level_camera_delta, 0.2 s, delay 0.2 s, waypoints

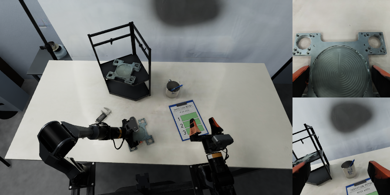R 226 668 285, -17 -6 98, 91 37 18, 100. L -68 908 313, 57 79 21, 35 0 -94, 98. Camera 920, -2 86 52, 100 2 0

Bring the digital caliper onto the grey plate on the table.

R500500500 L500485501499499500502
